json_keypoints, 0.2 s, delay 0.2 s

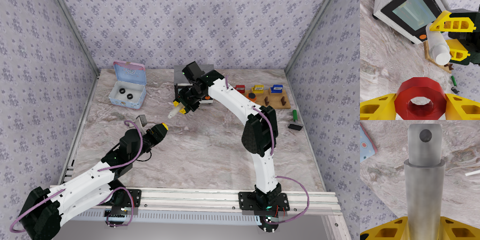R 356 50 167, 5 55 -84, -56 -67 -48, 24. L 245 117 170, 78 -56 -29, -7 -54 84, 39. Camera -167 13 906, 53 4 -85, 3 -100 -2
{"right": {"points": [349.7, -15.6, 267.7, 368.4, 64.8, 177.8, 343.7, 35.3, 157.0]}, "left": {"points": [151.7, 183.4, 205.4, 242.8, 100.4, 195.2, 247.2, 132.7, 145.4]}}

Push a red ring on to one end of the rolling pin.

{"right": {"points": [349.5, -15.7, 267.0, 364.6, 60.5, 174.1, 346.8, 39.1, 159.1]}, "left": {"points": [144.0, 175.5, 213.2, 236.8, 95.8, 216.0, 244.7, 117.9, 174.3]}}
